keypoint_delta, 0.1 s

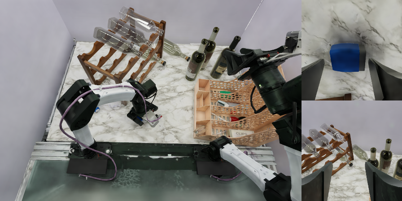R 255 344 343, -28 -13 95, 95 12 30, 55. L -38 816 336, 23 95 -21, -67 -1 -74, 73. Camera 843, 2 88 47, 100 -2 0

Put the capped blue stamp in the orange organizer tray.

R500500500505501502496500499 L501504495520500523479500477
